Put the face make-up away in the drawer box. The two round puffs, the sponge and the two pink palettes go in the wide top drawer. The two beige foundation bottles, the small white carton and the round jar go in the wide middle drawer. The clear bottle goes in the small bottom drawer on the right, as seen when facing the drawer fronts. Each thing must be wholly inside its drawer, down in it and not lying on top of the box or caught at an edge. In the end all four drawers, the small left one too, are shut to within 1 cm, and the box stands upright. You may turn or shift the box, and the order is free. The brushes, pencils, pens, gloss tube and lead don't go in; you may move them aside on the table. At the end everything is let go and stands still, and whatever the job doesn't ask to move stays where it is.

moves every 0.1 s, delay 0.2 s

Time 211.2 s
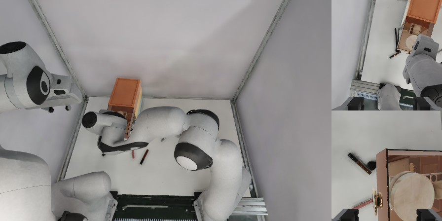C556 R430735374505594533503466594059e531640321 L402653355500600500598500518051e432639248

R505498490508440471500
R505498490508442468500
R506498491508444467500
R506503492508449467500
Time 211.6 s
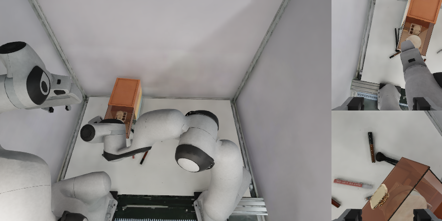C556 R430737371505589546439467572053e531640319 L402653355500600500598500518051e432639248

R506509494508453468500
R506522498507464474500
R505534502505474480500
R504536506503484487500
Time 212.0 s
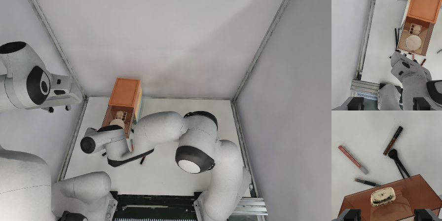C556 R431740368504582557403489523054e530640319 L402653355500600500598500518051e432639248

R502533508501491492500
R499520508500495496500
R498509506500497497500
R496501505
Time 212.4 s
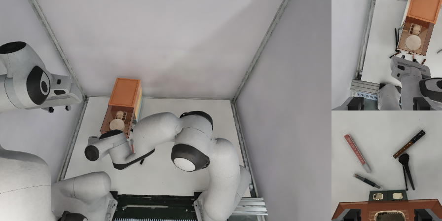C556 R432750369505580559401499511054e527643321 L402653355500600500598500518051e432639248

R496497504
R496497505
R496497505
R496497505
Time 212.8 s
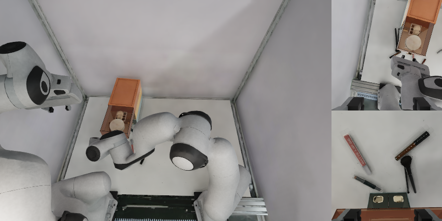C556 R432751369506580559401500510054e527643322 L402653355500600500598500518051e432639248

R497499504
R499500502
R500502501
hold
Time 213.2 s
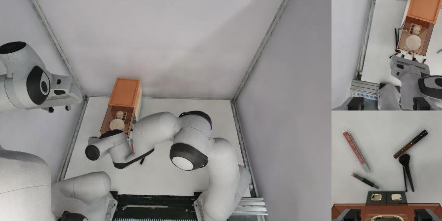C556 R431750370505580560400500508054e526644322 L402653355500600500598500518051e432639248

hold
hold
hold
hold
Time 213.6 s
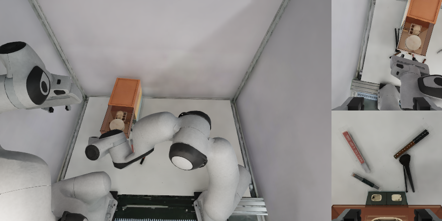C556 R431750370505580560400500509054e526644322 L402653355500600500598500518051e432639248

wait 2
R500499505
R501499511
R502499523
R504501534
R505502546
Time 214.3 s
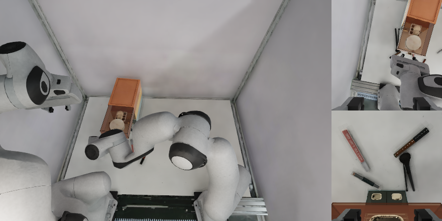C556 R431750371506580560400501509054e526644323 L402653355500600500598500518051e432639248

R505503553
R504503557
R504504559
R503504559
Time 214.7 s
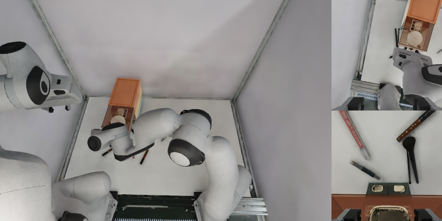C556 R433749383508579561401502510054e526646326 L402653355500600500598500518051e432639248

R502504558499499502500
R501504557499499503500
R501504557499499503500
R500504551499498503500
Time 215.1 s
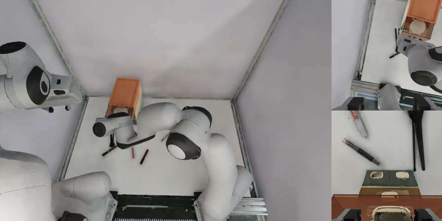C556 R436749402508579561401502510054e526650333 L402653355500600500598500518051e432639248

R500503546498498502500
R498503535498498502500
R497503527498499503500
R496502516498499503500
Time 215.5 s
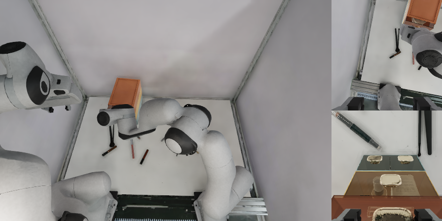C556 R437750415508579561401502510054e526654337 L402653355500600500598500518051e432639248

R496502509498499503500
R496501505498499503500
R497500503498499503500
R497500503498499503500
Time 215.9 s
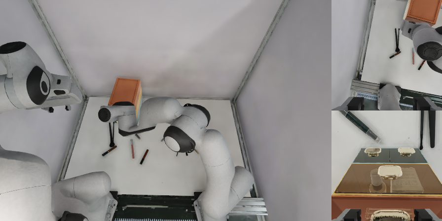C556 R437750420508579561401502510054e526656340 L402653355500600500598500518051e432639248

R497500503498499503500
R499500503498499502500
R500501502
hold
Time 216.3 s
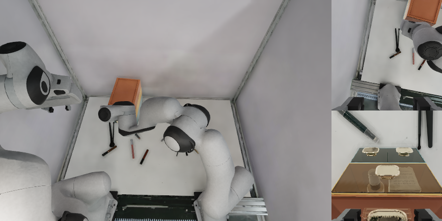C556 R436750420506579561400501509054e526656340 L402653355500600500598500518051e432639248

hold
hold
R500498495
R500495489
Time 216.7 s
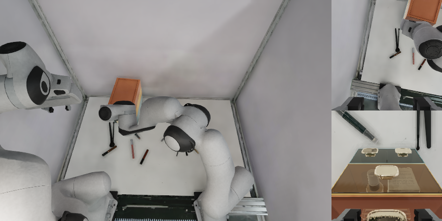C556 R436750420506580560400500509054e526656340 L402653355500600500598500518051e432639248

R502499480
R504503472
R513522466499500500500
R521538464499501500500
R527549467499501500500
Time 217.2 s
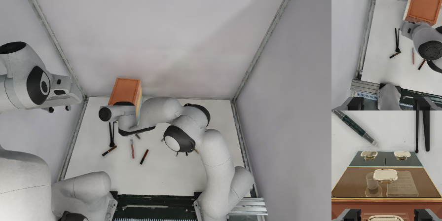C556 R435752418505581559400500508054e526657340 L402653355500600500598500518051e432639248

R529554471
R523544481
R516532489
R508515493
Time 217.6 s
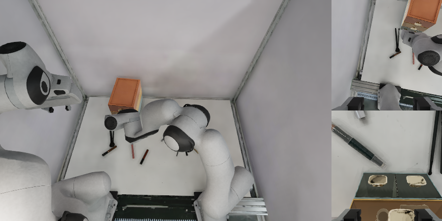C556 R441767411505583556400501508054e525657341 L402653355500600500598500518051e432639248

R503504494502502501500
R501497494503501501500
R500496493503501501500
R500496494503501501500
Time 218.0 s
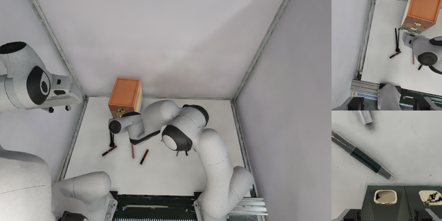C556 R444774410505583555400501508054e525660342 L402653355500600500598500518051e432639248

R501496494503501501500
R501496494
R503496495
R504496496
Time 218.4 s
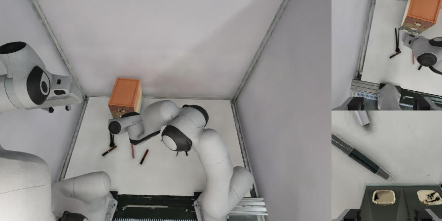C556 R444773409505583556400500508054e524660342 L402653355500600500598500518051e432639248

R504497498
R504497499
R502499500
hold
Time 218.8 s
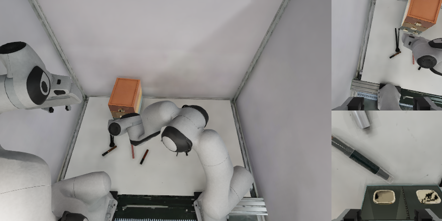C556 R444773408505582557400500509054e524659341 L402653355500600500598500518051e432639248

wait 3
R500506504
R501512507
R502524514
R502535521
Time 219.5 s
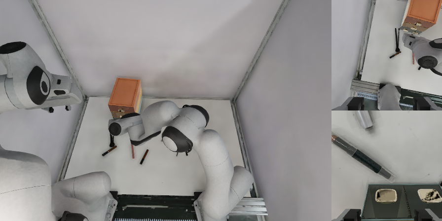C556 R445772408505582557400500509054e524659341 L402653355500600500598500518051e432639248

R499538523
R495537524
R492531522
R490525520
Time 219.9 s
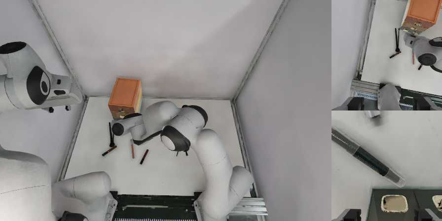C556 R448779412506582557400502509054e523662343 L402653355500600500598500518051e432639248

R489517515
R490511512
R491508509
R492506508
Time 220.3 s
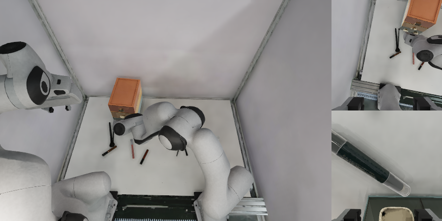C556 R448785415507582557400502509054e522667346 L402653355500600500598500518051e432639248

R493506507
R496505505
R498504503
hold
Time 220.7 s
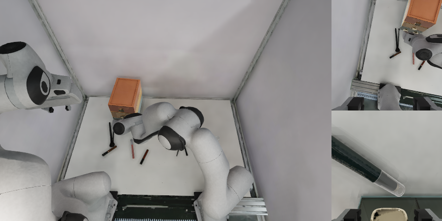C556 R446786417505582558400500509054e521669347 L402653355500600500598500518051e432639248

hold
R500498498
R500498498
R501498498
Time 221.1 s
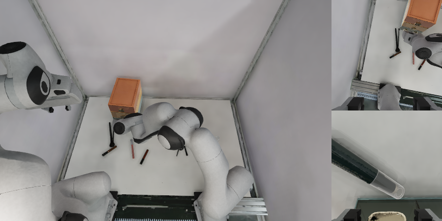C556 R446787418505582557400499509054e521671347 L402653355500600500598500518051e432639248

R501498499
R502498499
R502498499
R502498499
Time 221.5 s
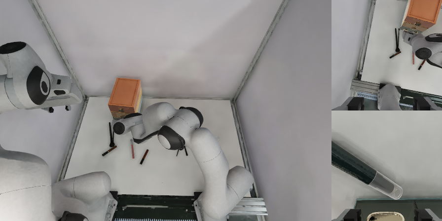C556 R445787418504582557400499509054e521671347 L402653355500600500598500518051e432639248

R502498499
R501498499500501499495
R501498499500501499495
R502498499500501499493
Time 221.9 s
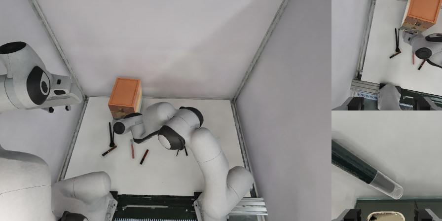C556 R445787418504582557400499508053e521671348 L402653355500600500598500518051e432639248

R502498499500501499493
R502498499500501499493
R501499498500501500493
R501499499500501500495
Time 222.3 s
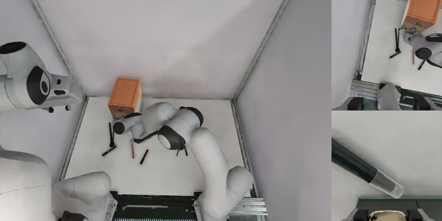C556 R446787418505582557400500509039e521670347 L402653355500600500598500518051e432639248

R501499499500501500495
R501499493500501500506
R500499488
R499499478
R498499471
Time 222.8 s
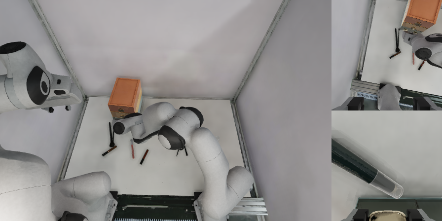C556 R446787417505582557400500509039e521670347 L402653355500600500598500518051e432639248

R498499462
R497499457
R497499453
R497499451
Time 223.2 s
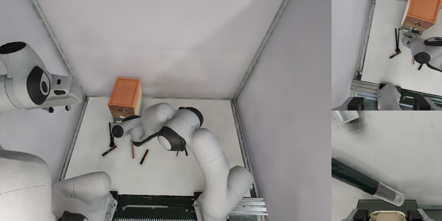C556 R445787410505583556400500509039e520668345 L402653355500600500598500518051e432639248

R497498451
R498498451
R498498452
R498498453
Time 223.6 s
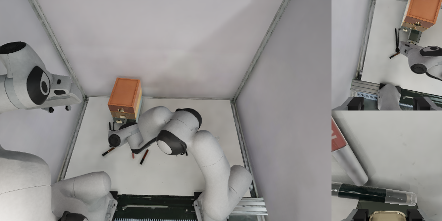C556 R443787394506583555400501509039e519663339 L402653355500600500598500518051e432639248

R499498454
R499498455
R500498463
R501498471
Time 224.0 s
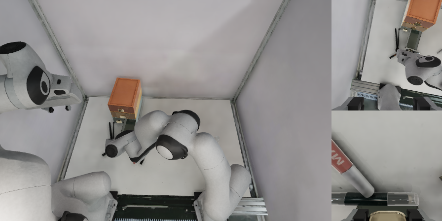C556 R442787381506583555400501509039e517660335 L402653355500600500598500518051e432639248

R502498484
R503498493
R503498499
R503498501
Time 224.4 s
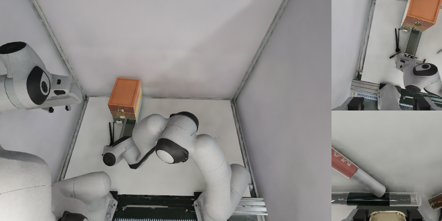C556 R441787372505583555400501509039e516659331 L402653355500600500598500518051e432639248

R502498501
R502498501
R502498501
R502498501
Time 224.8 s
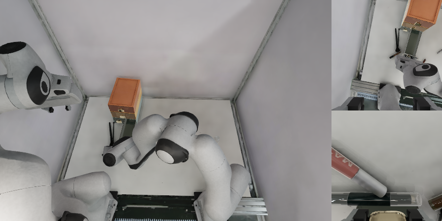C556 R441787372505583556400501509039e516658331 L402653355500600500598500518051e432639248

R501498501
R500498501
R500498501
R500498501
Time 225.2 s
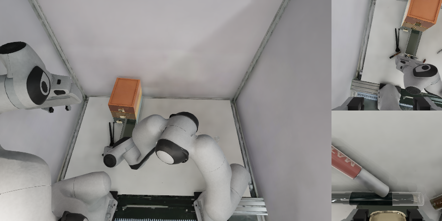C556 R442787372505582557400501509039e516658331 L402653355500600500598500518051e432639248

R499498501
R499498501
R499498501
R499498501
R499498501
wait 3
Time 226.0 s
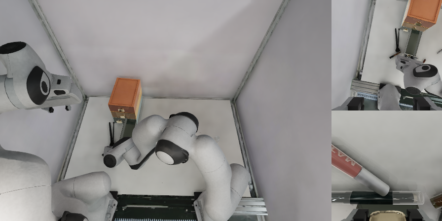C556 R442786372505582557400500509039e516658330 L402653355500600500598500518051e432639248

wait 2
R499500500499500500515
R499500500499500500515
R500501500499499499510
R501506497498498498500
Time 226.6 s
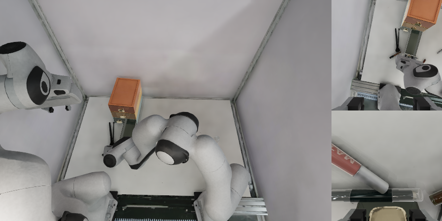C556 R441785373505581558401498511055e516657330 L402653355500600500598500518051e432639248

R502505492498498498500
R502500489498498498500
R499481484498498498500
R497462480
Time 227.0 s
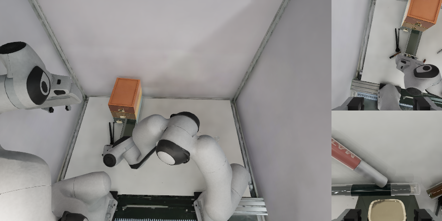C556 R442784372505581558401499511054e517656329 L402653355500600500598500518051e432639248

R504453484498501498500
R513450489497503498500
R537464498494512496500
R558478506491520495500
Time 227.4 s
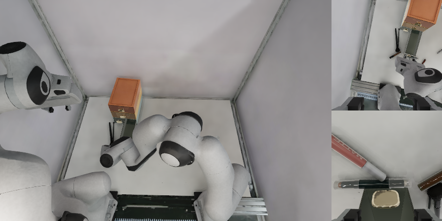C556 R441773368507582557401499514054e521650326 L402653355500600500598500518051e432639248

R578489512490528492510
R588494514490532491510
R592495514491535489505
R591494512493536488500
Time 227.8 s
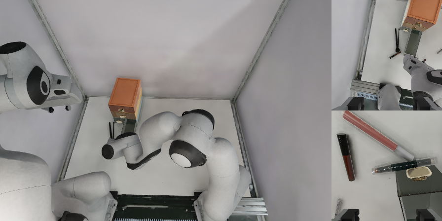C556 R458768370524585547407506537061e529643324 L402653355500600500598500518051e432639248

R589493512495536487500
R588494512496537487500
R587494513500536485500
R587495514503535484500
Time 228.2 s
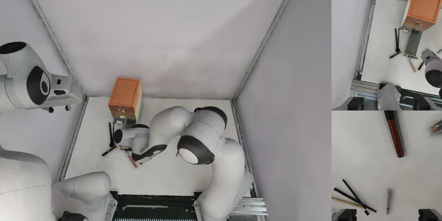C556 R490766376554581524435523572063e537639325 L402653355500600500598500518051e432639248

R586496514507532480500
R586496514509530477500
R585497514511529475500
R583499516513527473500
